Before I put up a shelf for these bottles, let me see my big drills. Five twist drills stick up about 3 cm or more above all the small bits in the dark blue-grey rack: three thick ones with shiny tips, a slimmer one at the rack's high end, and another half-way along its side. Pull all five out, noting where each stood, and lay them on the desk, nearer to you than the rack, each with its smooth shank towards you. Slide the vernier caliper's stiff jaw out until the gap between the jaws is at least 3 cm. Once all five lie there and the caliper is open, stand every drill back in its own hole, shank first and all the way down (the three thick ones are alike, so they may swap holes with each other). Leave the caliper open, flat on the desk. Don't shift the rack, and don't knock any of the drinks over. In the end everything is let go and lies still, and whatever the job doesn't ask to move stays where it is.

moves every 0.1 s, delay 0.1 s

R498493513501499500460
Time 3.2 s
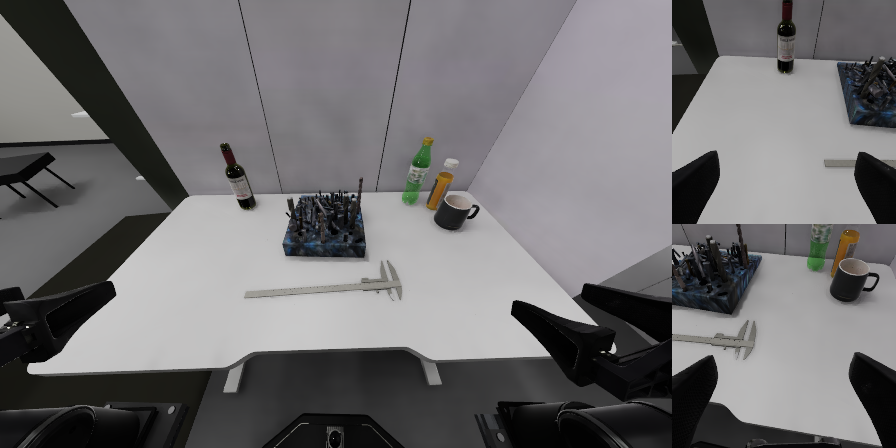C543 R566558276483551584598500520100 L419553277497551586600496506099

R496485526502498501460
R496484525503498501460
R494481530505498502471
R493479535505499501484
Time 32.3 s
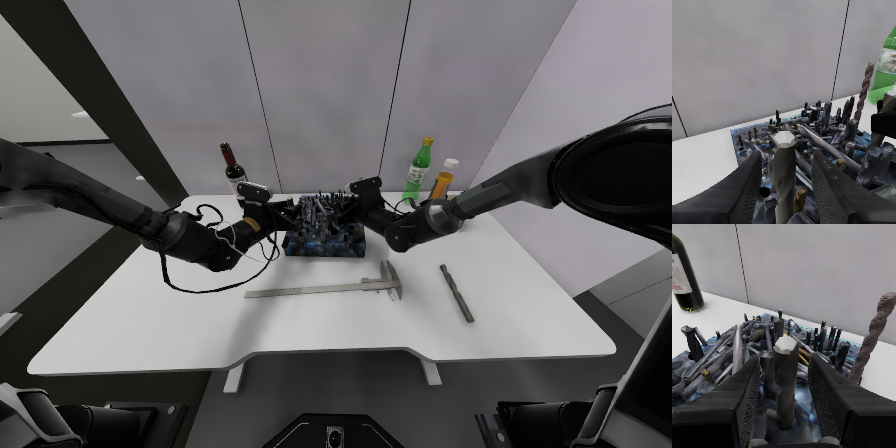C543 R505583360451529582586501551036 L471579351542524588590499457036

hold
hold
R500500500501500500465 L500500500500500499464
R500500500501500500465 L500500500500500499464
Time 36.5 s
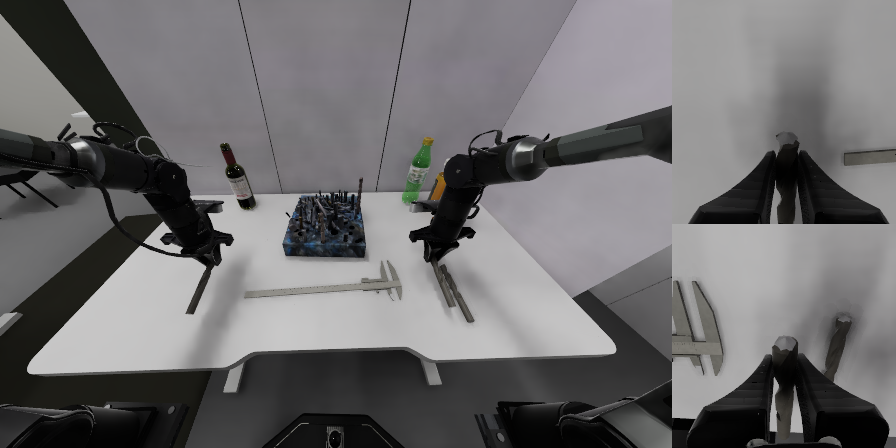C543 R560601320499599485600502509016 L424600318500600491600499499016

R512521492488504497490 L493524490488497500490
R509517494491503498490 L496520493491498500490
R506514496494503498490 L498516495493499500490
R505511497495502498490 L499513496494499500490
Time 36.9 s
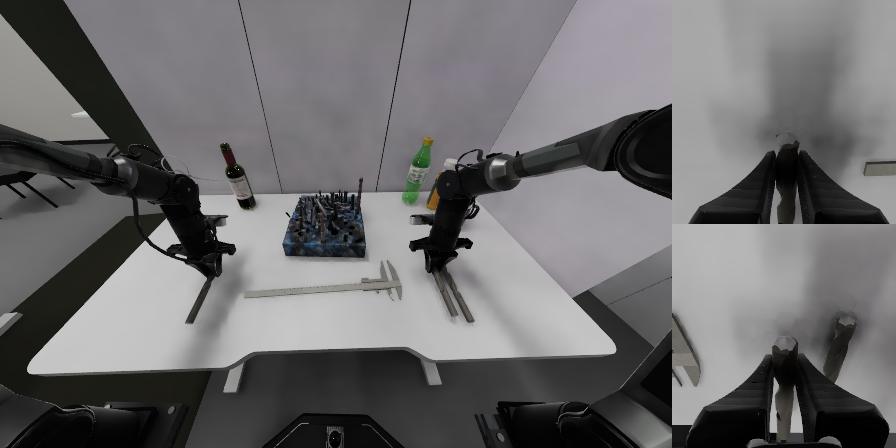C543 R563609318500597475600501506016 L422608316500598480600500501016

R505508498496502498490 L499510497496499500490
R505507499497502498490 L499508497497499500490
R505504500498502498490 L499506498
R504504500 L499506498
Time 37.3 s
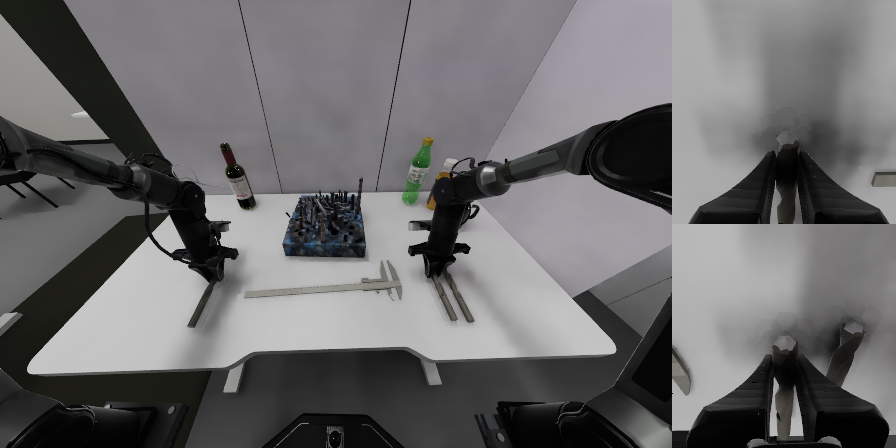C543 R563612317501596471600501505016 L422611315500597477600500502016

R503505501 L499506499
R503506501 L499507498
R504504500 L499505497
R504501500 L499503497
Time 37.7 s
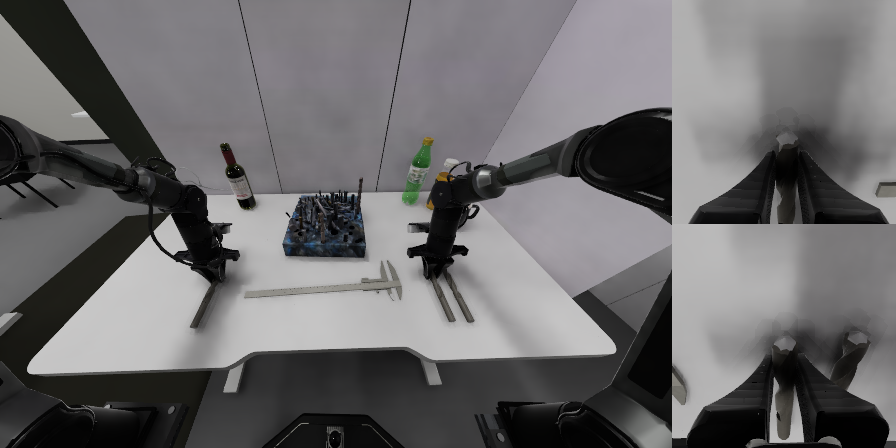C543 R563614318501596471600500505016 L422613316500597478600500502016

R504500499 L500501496
R504500499 L500500495
R503500499 L500500495
R504500499 L500500495
R503500499 L500500495
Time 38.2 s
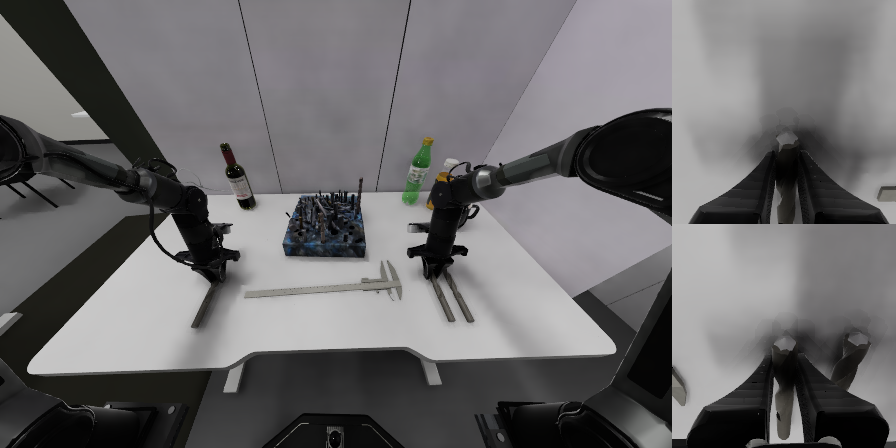C543 R563614318501596471600500504016 L422613316500597478600500502016

R503500499 L500500496
R503500499 L500500496
R502500499 L500500497
L500500497
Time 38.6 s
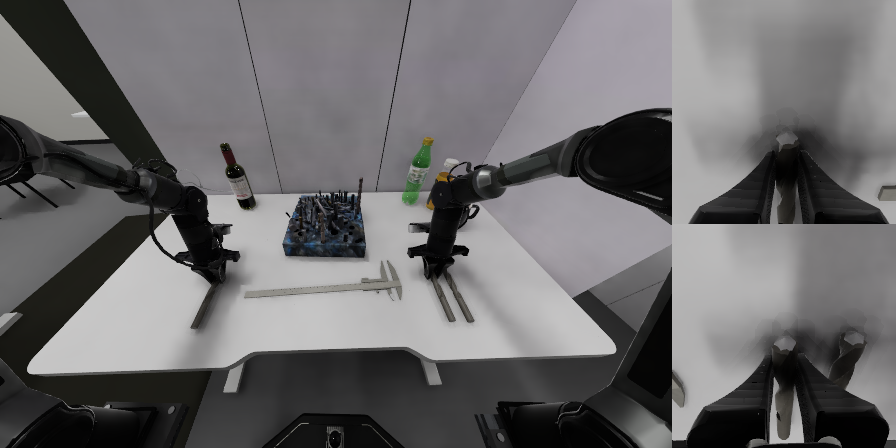C543 R564614318501596471600500504016 L422614315500597477600500502016

hold
hold
hold
hold
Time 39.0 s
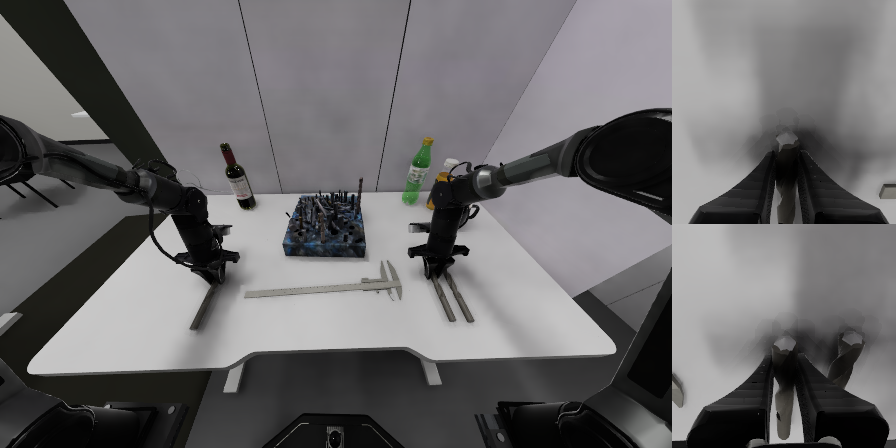C543 R564614318502596471600499504016 L422614315500597476600500502016

hold
R500500499500500500516 L500499500500500500515
R500500499500500500516 L500499500500500500515
R500500499500500501512 L500499501500500500511
L500500502
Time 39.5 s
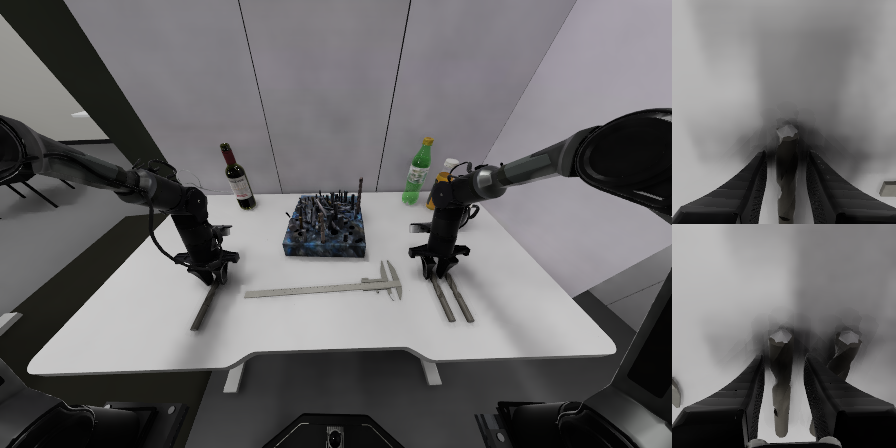C543 R565614318502596471600499504031 L422614314500597475600500502029

R498500500 L500500502
R498500500 L500500502
L500500502
R497487501504499501500 L502487503504501500500
R496474503507499501500 L504473503508502500500
R492463508514497502500 L511464503514505499500
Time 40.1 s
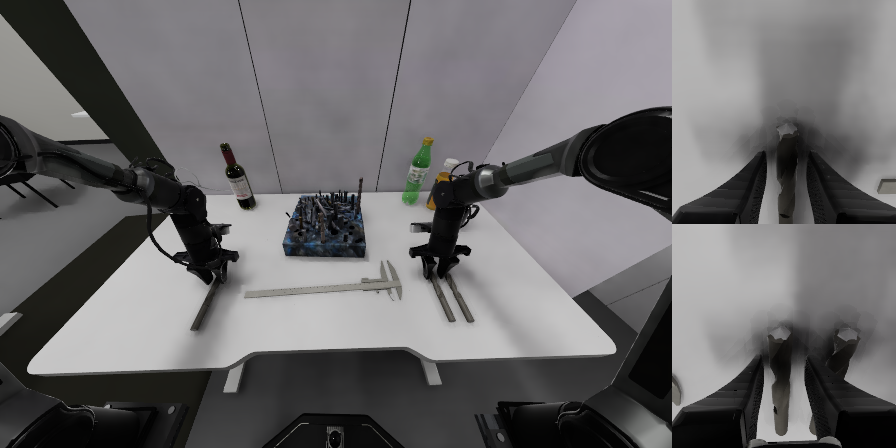C543 R565611318502596474600499503031 L422610316500598480600500502029

R488459512518495503500 L517463501518507499500
R484462515521494504506 L523467502520510498507
R481466519523493505506 L526472505522511498507
R479470522524493505500 L528476507522512497500
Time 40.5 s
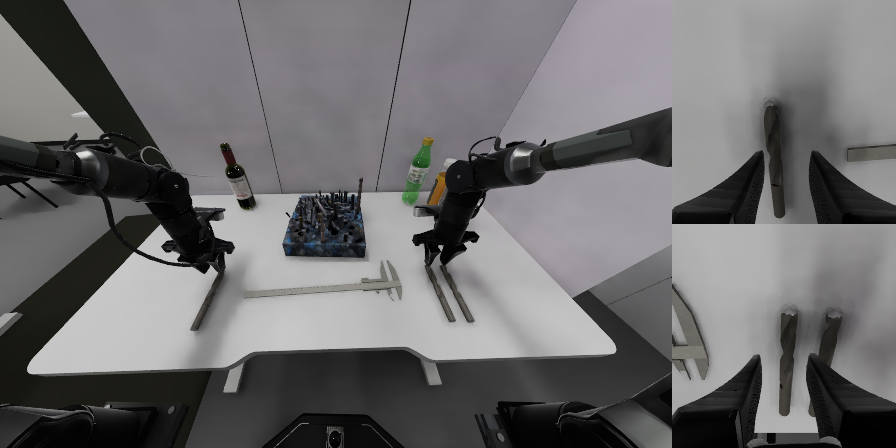C543 R561599321499600493600501508036 L427598316501600500600499494035

R477472523524492505500 L530478507522512497500
R476475524524492505500 L530481508522512496500
R476477525524493505500 L531482508522511495500
R476478526524493506500 L532484508522511494500
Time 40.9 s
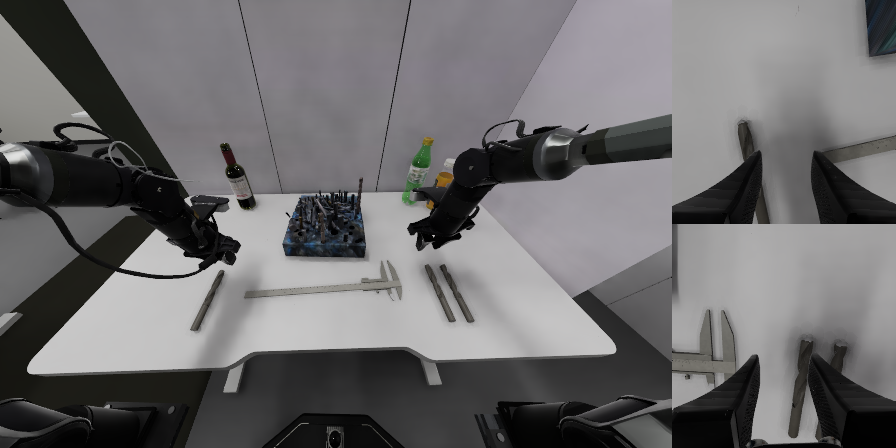C543 R555592328494598517599503516036 L436591317506597524598498480035

R476478527524493506500 L532484508522511494500
R475479527525493506500 L533485509522511493500
R474479528525494506500 L534485509522511492500
R474480528525494507500 L535485510522511492500
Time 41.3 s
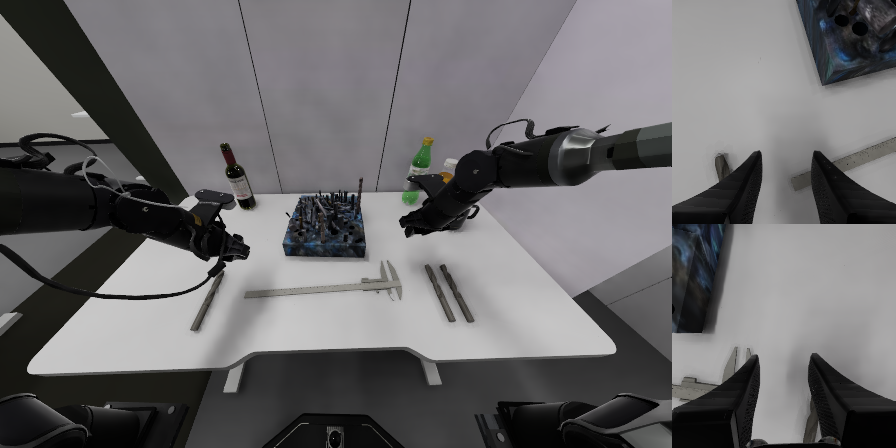C543 R548587336486591540597505523036 L446586319517588544595498468035

R474480529525494507500 L535485510522510491500
R474480529526495507500 L536486510522509490500
R473480529526495507500 L536486510522509489500
R472482530526495507500 L537486510522509488500
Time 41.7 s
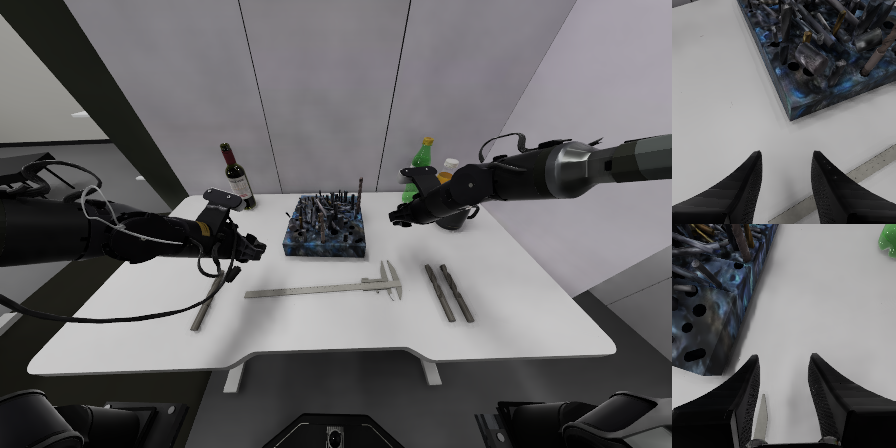C543 R540583344478577560595505530036 L457583321530574560590498457035

R473484531525495507500 L538487510522509488500
R472486531525496507500 L540490510521509488500
R472486532525496507500 L540491510521509488500
R472487532524496507500 L539491512520508487500
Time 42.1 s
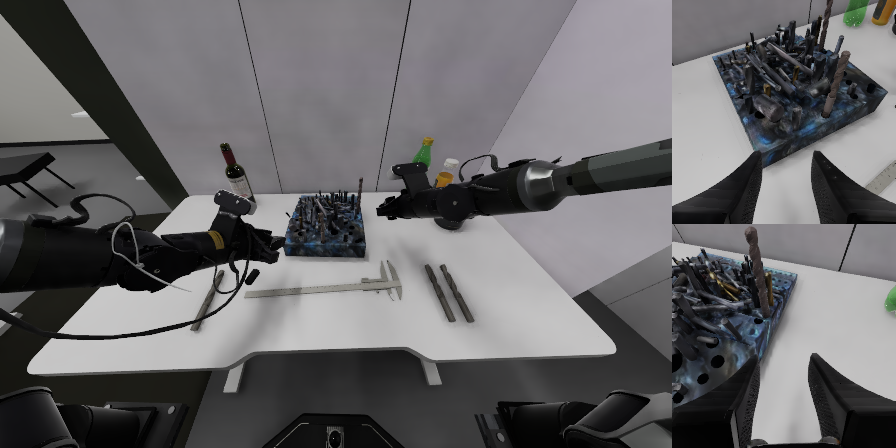C543 R533581354470558576594504534036 L469580324545554571585499447035

R475488530522497506500 L536492511518507488500
R478488525519497505500 L530493509514505490500
R481486523516498505500 L525495508511504492500
R484486521514498504500 L520497508509503493500
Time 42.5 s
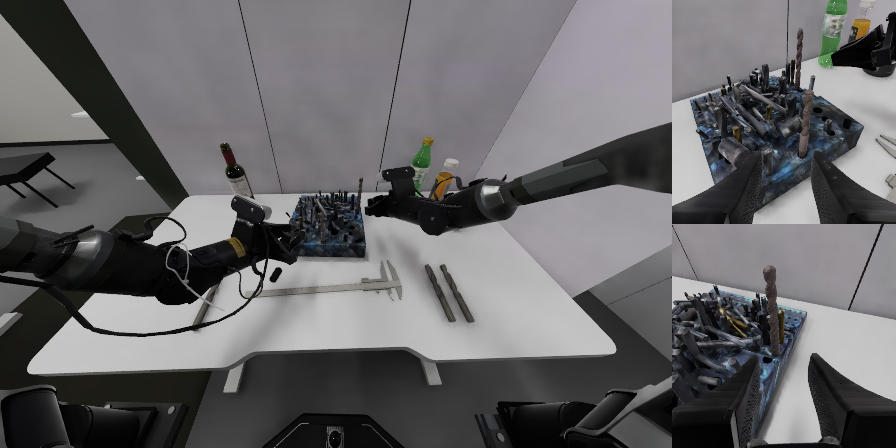C543 R527581362466542584593502537036 L478579327555537575581498442035

R486487519512498504500 L518496509508502494500
R487488516511498503500 L516495509508502494500
R488488513510498503500 L515495508507502495500
R488487512509499503500 L513495508506501496500
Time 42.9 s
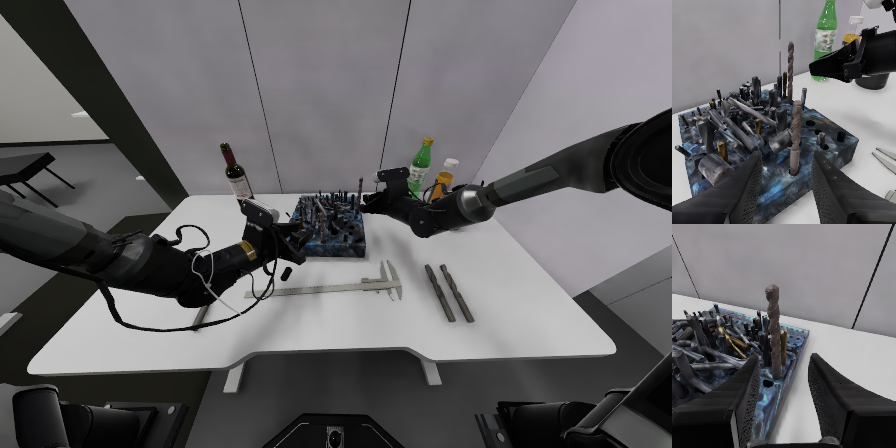C543 R525582366465535587593502537036 L482579330557529577580498440035

R488487511509498502500 L513495507506502496500
R488488511509498502500 L513496506505502496500
R490488510508499502500 L512496505505501496500
R491488507507499502500 L510496504504501497500
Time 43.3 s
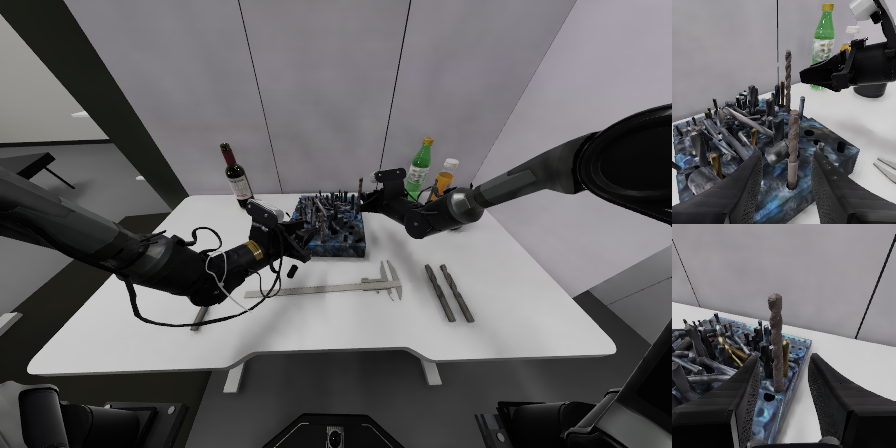C543 R523582369464530588593501537036 L484579331559525577580499440035

R492487505506499501500 L508496502503501498500
R493488503505499501500 L505496502
R494488503505499501500 L505496502
R495488503505499501500 L505496502
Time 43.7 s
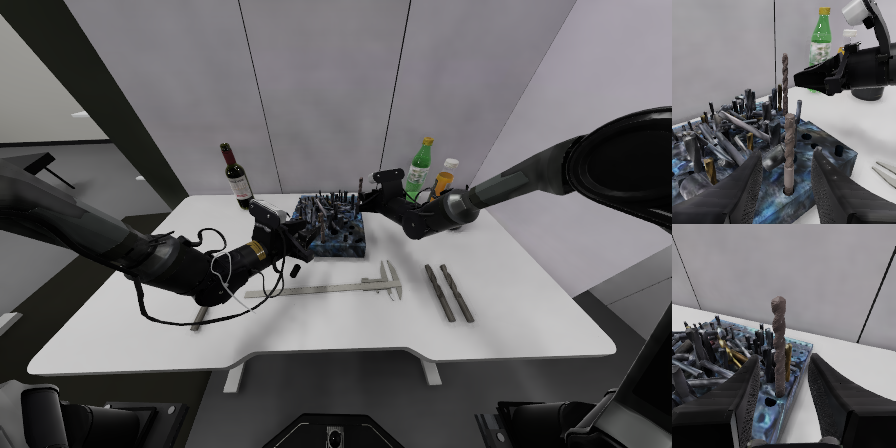C543 R523582369464529588593501538036 L485579332559524577579499439035

R495488503504499501500 L504497502
R495491503503499501500 L503498501
R497494502 L502499501
R498496501
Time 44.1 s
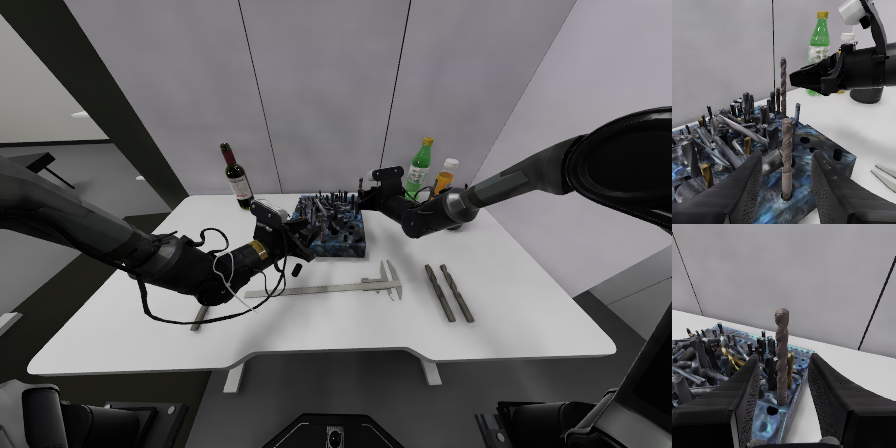C543 R521579370463526589592501538036 L486578332560522577579499439035

hold
hold
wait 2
R497501506 L504501505
R495503511 L507503510
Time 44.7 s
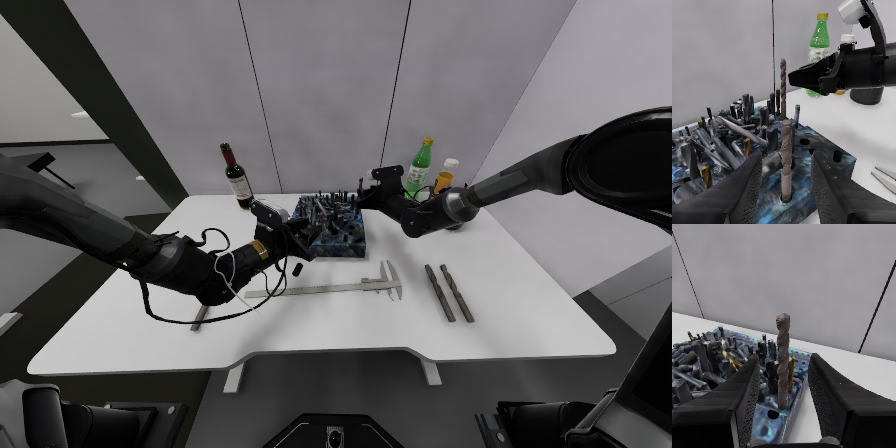C543 R521578371463525589592501538036 L487578332560521577579499439035

R494506513 L509504512
R496508509 L506504508
R497510507 L505505506
R497510506 L504506505
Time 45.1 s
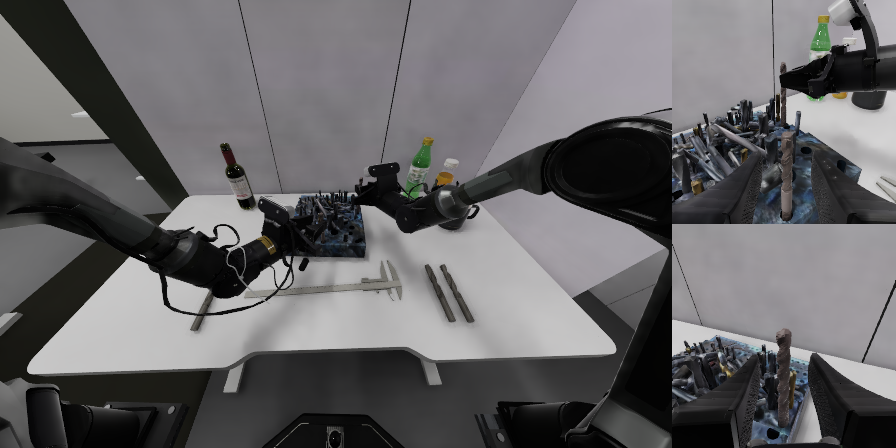C543 R519579375462524590592501538036 L489578336560520577579499439035

R497509506 L505507506
R497509506 L505507506
R497509507 L505507506
R498509505 L503506505
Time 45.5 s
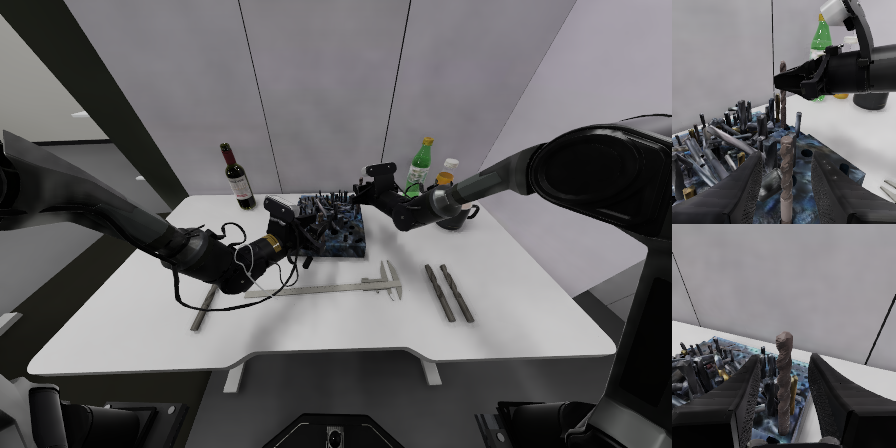C543 R518580377462524590592501538036 L491580338560520577579499439035

R499508503 L502505502
R500507500 L500504501
R500506500 L500503500
R500506499 L499503500
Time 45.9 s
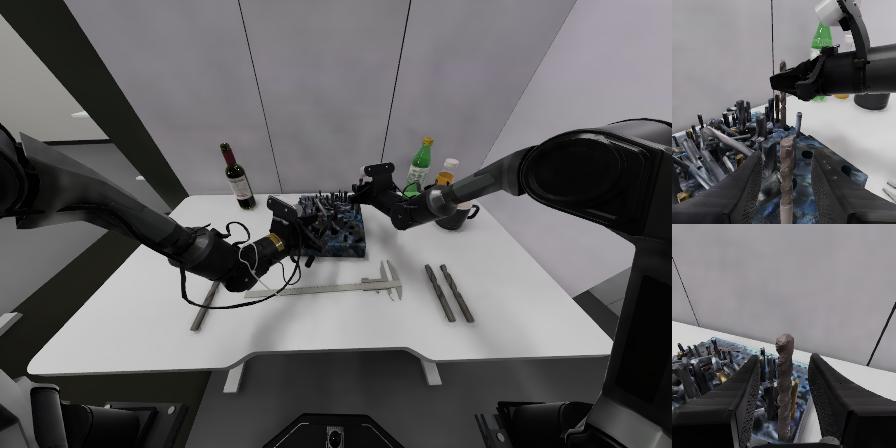C543 R518580378462524590592501538036 L492580339560520577579499439035

R500506499 L499503500
R500505499 L499502500
R500504499 L500501500
R500502500
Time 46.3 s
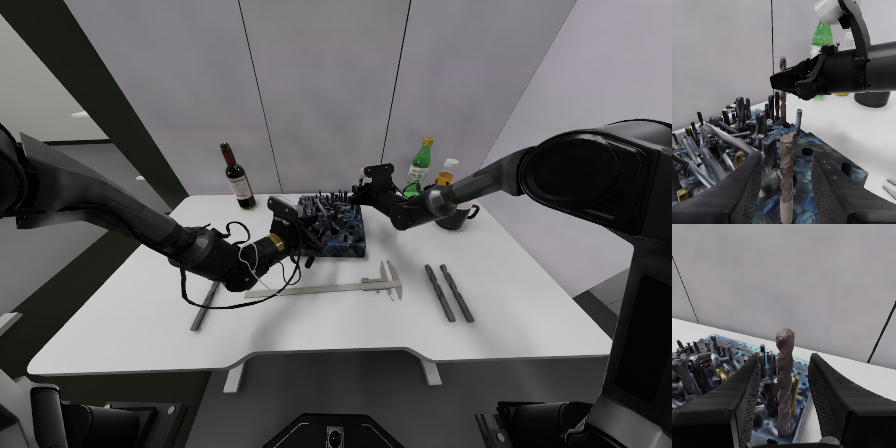C543 R518581378463526589592501539036 L492581339560522577579499439035

hold
hold
hold
R500500500501500500465 L500500500500500499464
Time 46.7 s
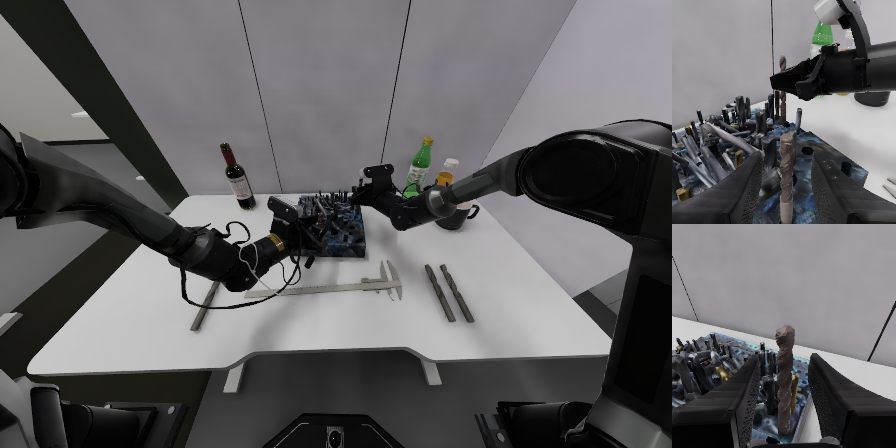C543 R518582378463526589592501539036 L492581339560522577579499439035

R500500500501500500465 L500500500500500499464
R500499500501500500480 L500499500500500500480
R500499500501500500490 L500499500500500500492
R500499500501500500490 L500500500500500500492
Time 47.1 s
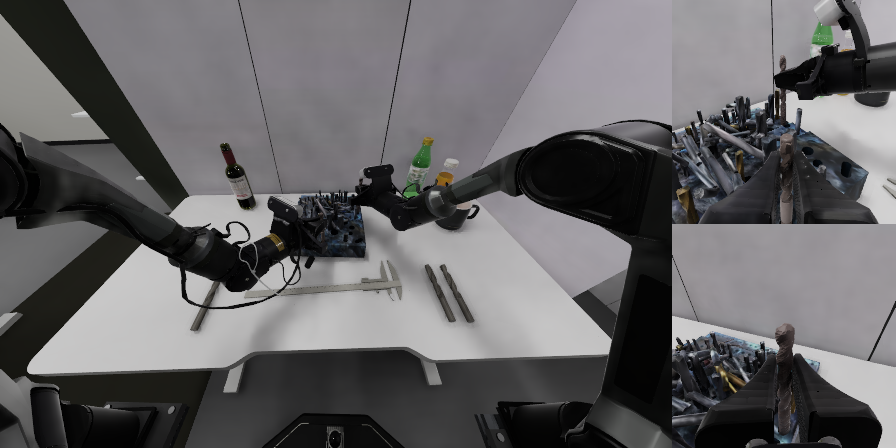C543 R518582378463526589592501539012 L492581339560522577579499439009

R500499500501500500490 L500500500500500500492
R500488500 L500488500
R500477500 L500476500
R500456500 L500455500
R500436500 L500438500
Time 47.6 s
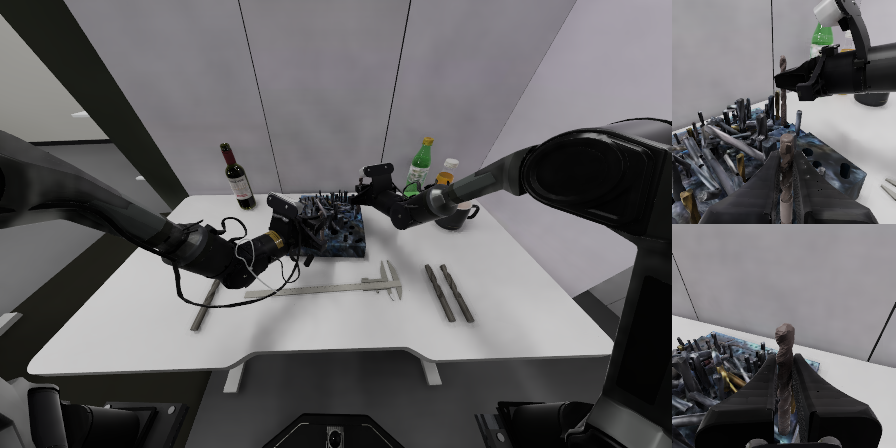C543 R518579378462527589592500539012 L491576339560523577579499439009

R506438490497500500490 L490441496498498501492
R513447479492501499490 L479451492493497503492
R519474470486502498490 L468477488488495506492
R523495464482502497490 L462497487484494508492
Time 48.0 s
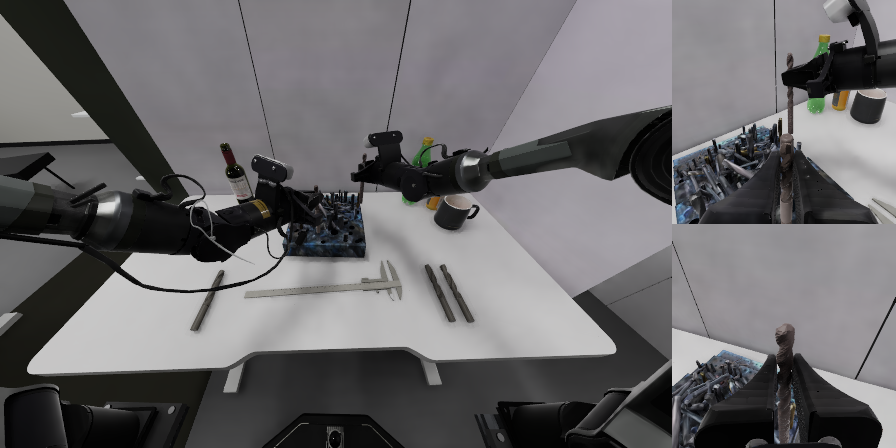C543 R520560373463532587592501539012 L487559337557529577581498441009

R520507470484502497490 L470505490487495507492
R522514470482503497490 L470512488485494508492
R524514468480503496490 L467516486483494509492
R519509476485503497490 L474511489487495506492
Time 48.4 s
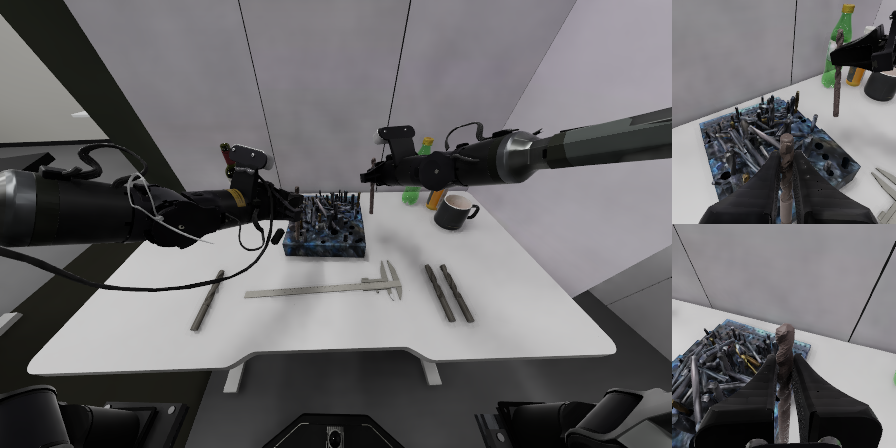C543 R525563363466550579593504537012 L476562333548547574585496447009

R519511475484503497490 L474512490486494506492
R520514472481504497490 L472512490484494507492
R523517467478504496490 L468515489481493508492
R525519465476505495490 L468516488480492508492
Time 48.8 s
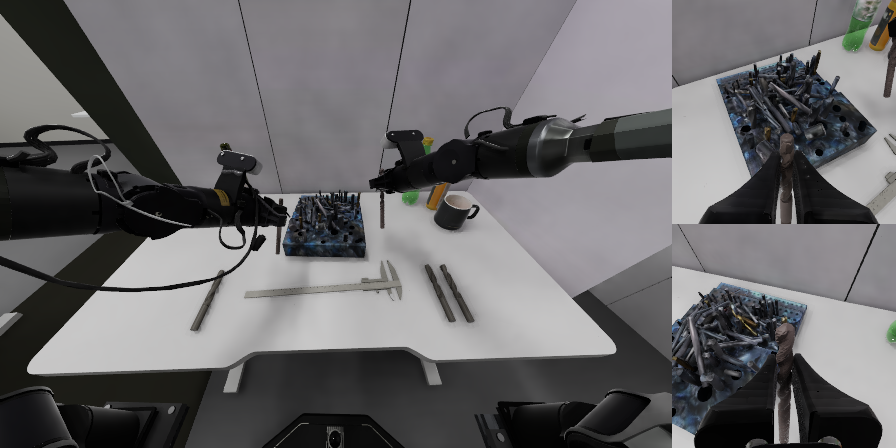C543 R530568354470566569594507535012 L467568330538565566589495454009

R524519466476505495490 L469517487480492508492
R523519467476506495490 L469517487479491507492
R522517469477506495490 L469518488479491508492
R521516471478506495490 L470521488479491507492
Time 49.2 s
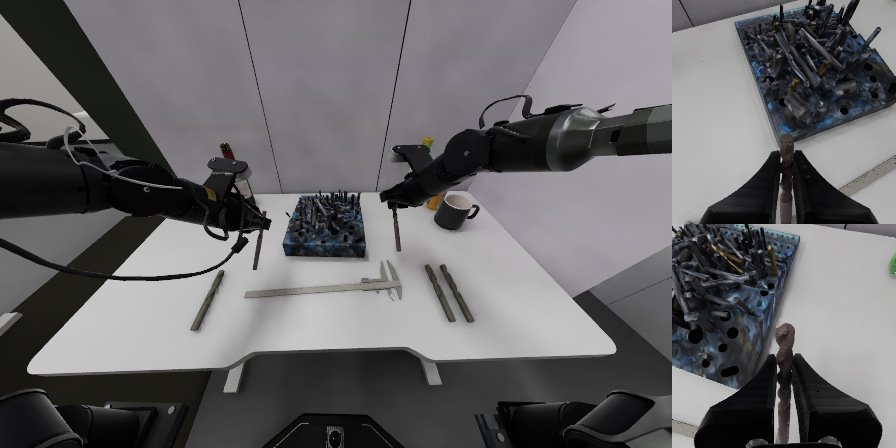C543 R537576343478584549595509528012 L457573326526581552593493464009

R521518471478506495490 L471525488478491507492
R521520471477506494490 L472526488478491507492
R521524471476506494490 L473527488477490507492
R521526471476507493490 L473527488477490506492
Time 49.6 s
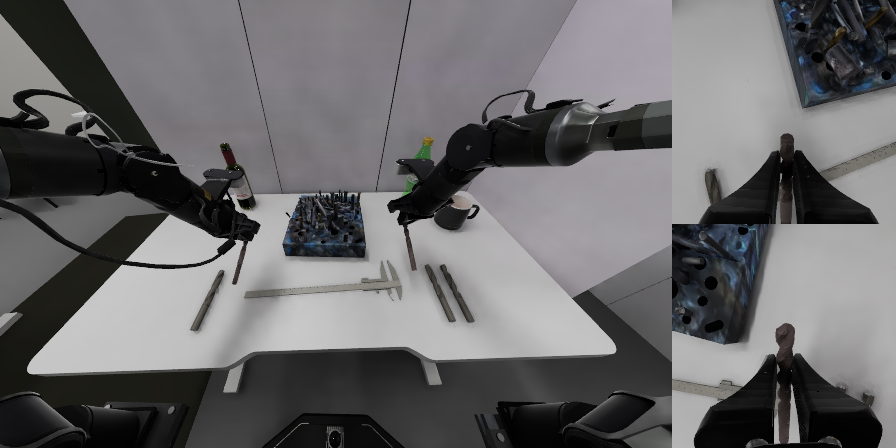C543 R542582334485595528597509522012 L448581323515593533597493476009

R521527471476507493490 L474529488477490506492
R520528471476507493490 L474530488477490506492
R520531472476507493490 L476532488477490506492
R519533472476508493490 L476534487477490505492
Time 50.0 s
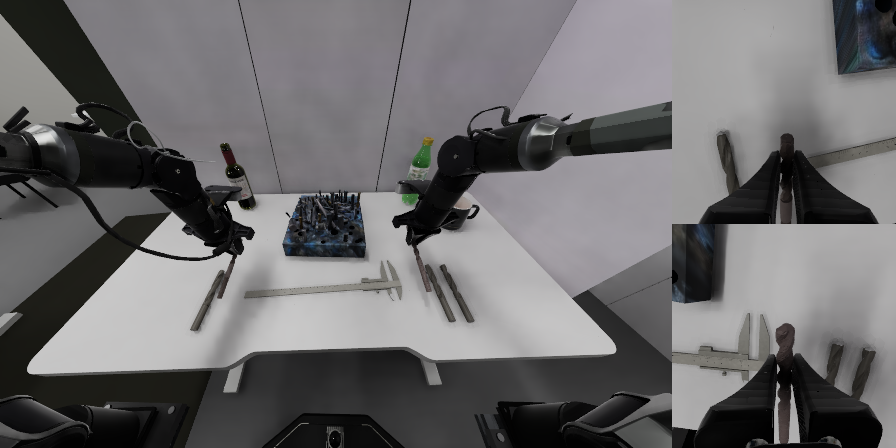C543 R548592325493600504599507514012 L440591320506599509599495488009

R514522480483506495490 L484523490484493503492
R513522482484506495490 L486524491485494503492
R512524484485505495490 L487526492485494503492
R512525484484505495490 L487527492485494503492
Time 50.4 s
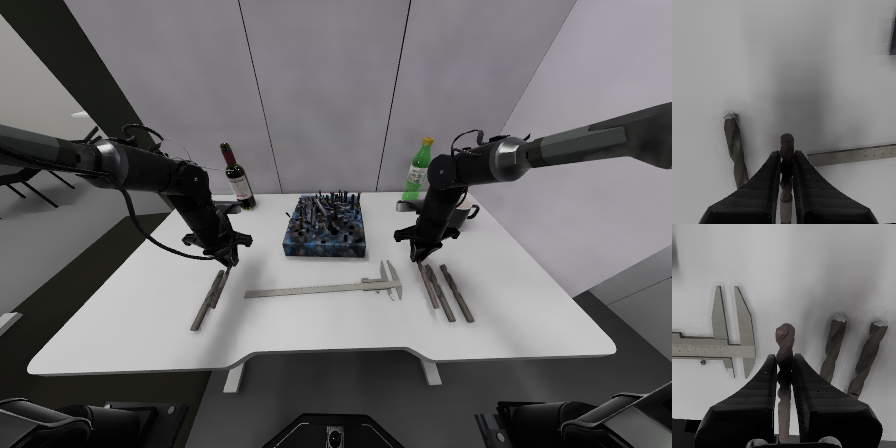C543 R551601320497599488600504509012 L435600318502600493600497496009

R510523487487505496490 L490525492487495503492
R508519490490504497490 L493521494491497502492
R507515493493503497490 L495518495493498502492
R506512494494503498490 L496515496494498501492
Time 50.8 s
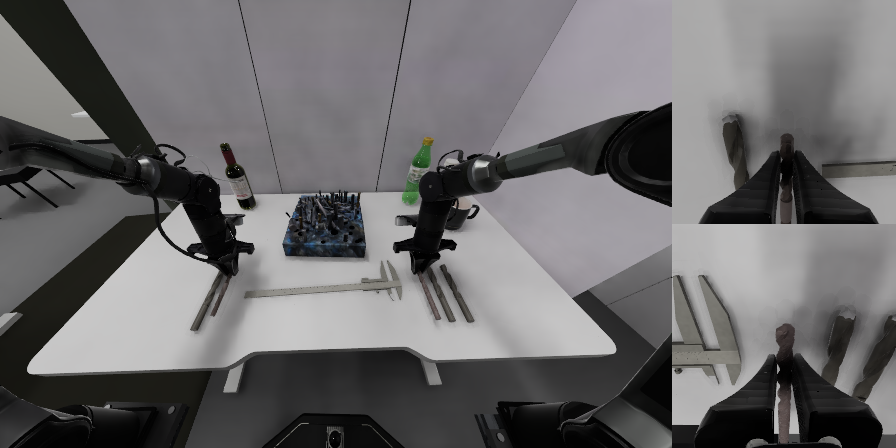C543 R552608317500597477600501506012 L433608317501598482600499500009

R505510496495503498490 L496512497496498501492
R505508497496503498490 L497510497496498501492
R504505498497503498490 L497507498
R504505498498503499490 L498507499
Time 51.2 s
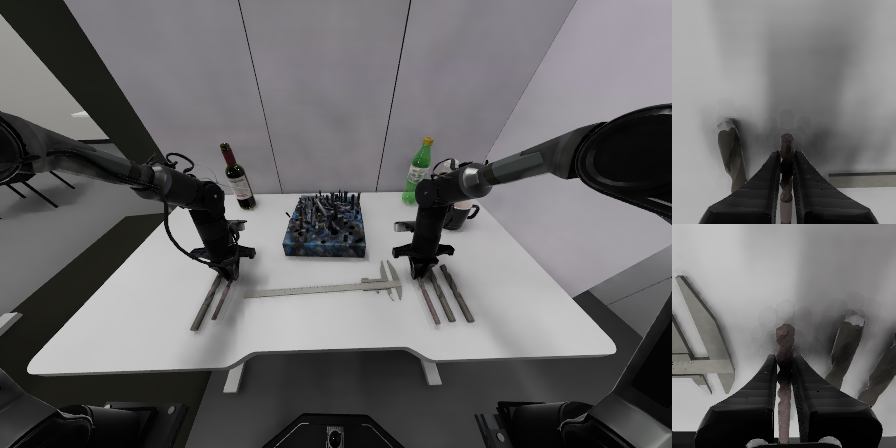C543 R553612316501596473600501505012 L432611316500598478600500502009

R504506498 L498508499
R504507498 L498509499
R504505497 L498507498
R505503495498502499490 L498504497
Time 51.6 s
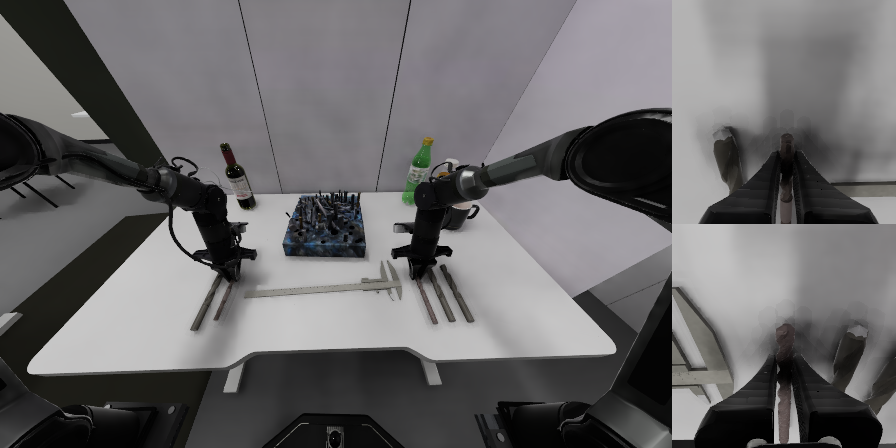C543 R552614317501597474600501505012 L432613317500598478600500502009

R505501495497502499490 L498503497
R505500494497502499490 L497502496
R505500494497502498490 L497502496
R504500494497502498490 L498502496
R504500494497501499490 L498502496
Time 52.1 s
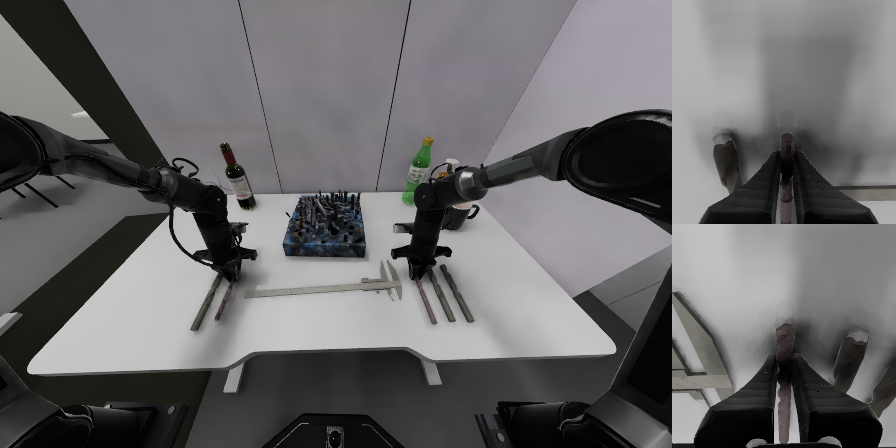C543 R553614317501597475600500504012 L432613317500598478600500502009

R504500494 L499502496
R503500495 L499501497
R501500496 L499501497
R500500498 L499500498
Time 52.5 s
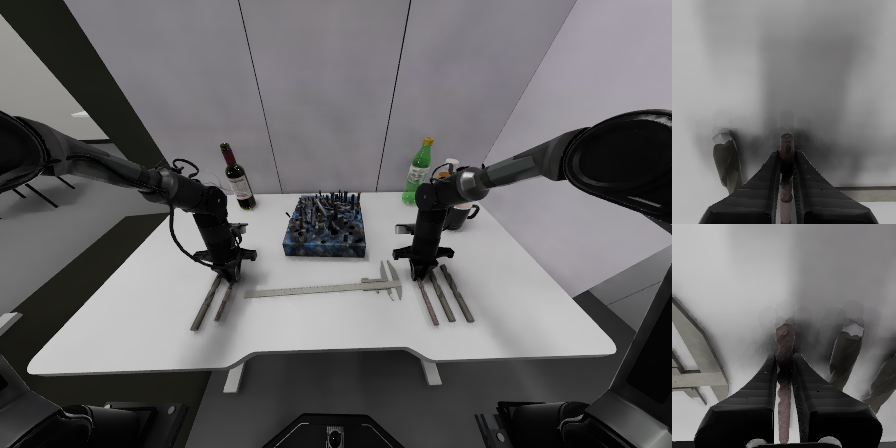C543 R554614316501596472600500503012 L432614316500597478600500503009

hold
hold
hold
R500500500500500500520 L500500499500501500522
R500500500500500500520 L500500499500501500522
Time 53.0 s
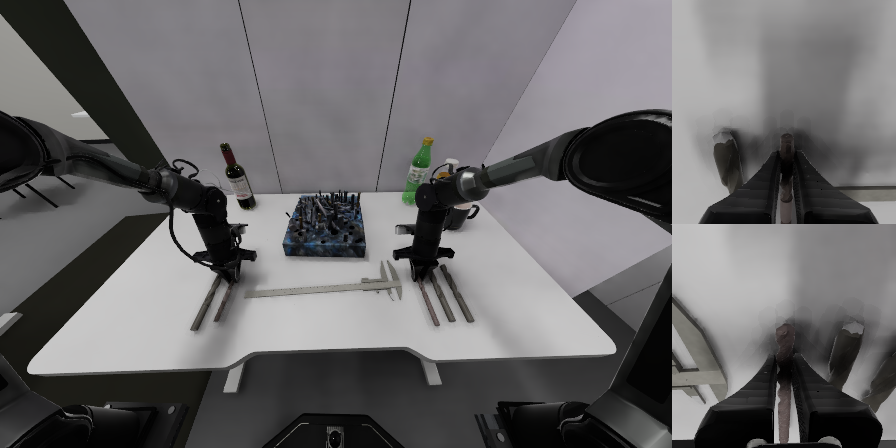C543 R554614316501596472600500503016 L432614316500597477600500503015

R500500500500500500514 L500500499500501500515
hold
hold
hold
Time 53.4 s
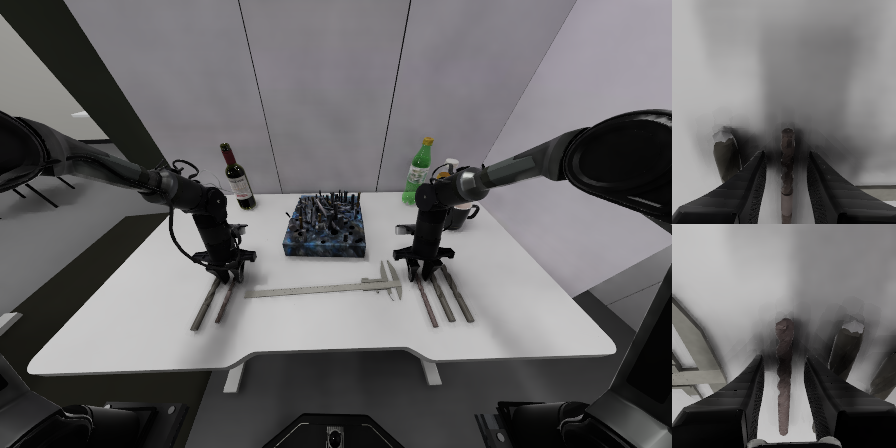C543 R554614316501596472600500503030 L432614316500597477600500503030

hold
R498491500501497501500 L502491500501503499500
R496481500502493501500 L503482500501507498500
R493477500503485503517 L505478499502514497506
R490477500504479504517 L507478498503519497506
R487482500505476505508 L509482498504522497500
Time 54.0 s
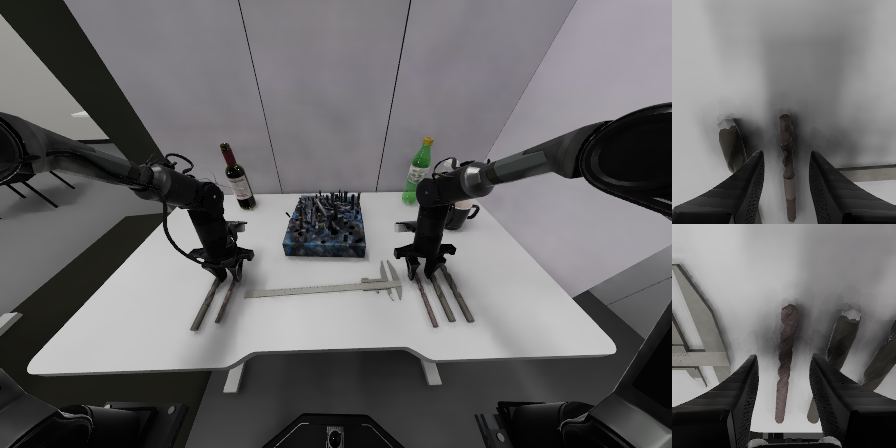C543 R553609315502596473599502515046 L432609315500598478600498491035

R486485500505475505500 L511485497504523497500
R486488500505475505500 L511488496504523497500
R486490500505474505500 L512490496504524497500
R485492500505474505500 L512492496504524497500
